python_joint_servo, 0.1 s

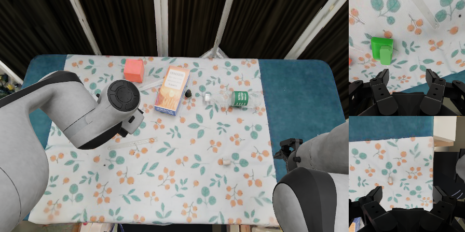R joints 1 -40 -1 -155 0 113 44, 322 -252 288, -4 1 -100, -100 -1 4, 85. L joints 5 -1 -10 -144 45 144 31, 489 266 156, 19 40 -90, -89 45 2, 63. Camera 234 20 858, 36 2 -93, 9 -100 2
right.servo_j([0.012, -0.698, -0.019, -2.699, -0.004, 1.964, 0.771])
right.gripper.move(0.085)
left.servo_j([0.094, -0.016, -0.176, -2.509, 0.781, 2.513, 0.537])
left.gripper.move(0.063)

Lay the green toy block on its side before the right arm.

left.servo_j([0.100, 0.140, -0.167, -2.416, 1.020, 2.561, 0.384])
